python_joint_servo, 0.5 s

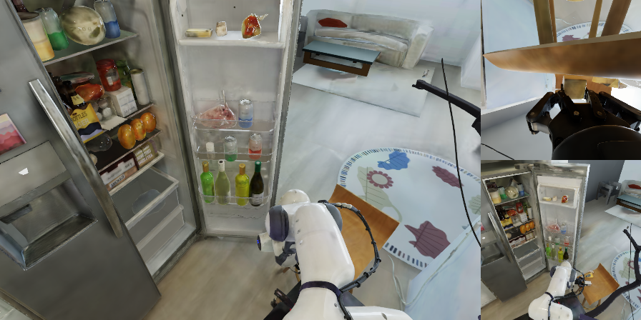R joints -40 90 -2 -75 -97 106 160, 277 -549 629, -48 -84 -24, 87 -48 -6, 45. Camera 33 238 1756, 55 -51 -66, -68 -74 0
arm.servo_j([-0.703, 1.563, -0.032, -1.307, -1.689, 1.856, 2.788])
arm.gripper.move(0.045)

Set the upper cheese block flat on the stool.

arm.servo_j([-0.721, 1.576, -0.009, -1.298, -1.705, 1.833, 2.756])
arm.gripper.move(0.006)
